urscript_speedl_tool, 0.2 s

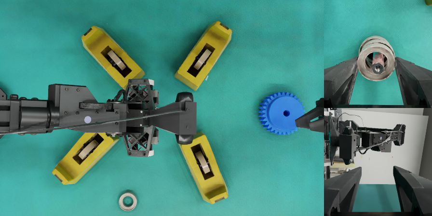R 239 488 -16, -96 -12 -24, 14 -99 -7, 37. L -25 682 -5, 24 97 0, -1 0 -100, 40. Camera 722, 0 100 2, 100 0 0

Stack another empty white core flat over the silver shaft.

speedl(in_tool([-0.003, 0.001, -0.001, 0.00, 0.00, 0.00]), a=5) # right
rq_move(111) # right
speedl(in_tool([0.008, -0.005, -0.016, 0.00, 0.03, -0.02]), a=5) # left
rq_move(128) # left
